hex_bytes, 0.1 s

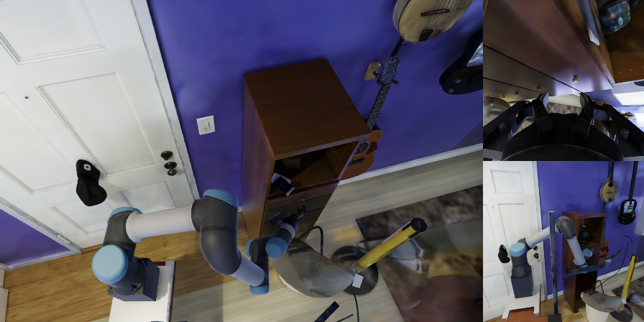R 269 1378 549, 46 49 74, 59 -79 16, 60. Camera 1325, 0 86 51, 100 0 0

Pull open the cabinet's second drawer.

76D7538C87E17E17E94A0
